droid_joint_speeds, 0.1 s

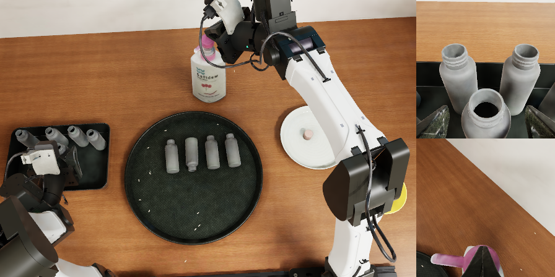R joints 18 118 113 -32 -29 -19, 517 2 277, 53 68 -51, 79 -61 0, 0. L joints 37 101 20 54 33 16, 345 392 67, 93 1 -36, 1 -100 1, 60. Camera 24 20 891, 37 0 -93, -5 -100 -2

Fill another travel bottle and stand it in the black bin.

[0.00, 0.00, 0.00, 0.00, 0.00, 0.00, 1.00, 0.14, -0.94, -0.07, -0.97, 0.15, 0.08, 0.35]
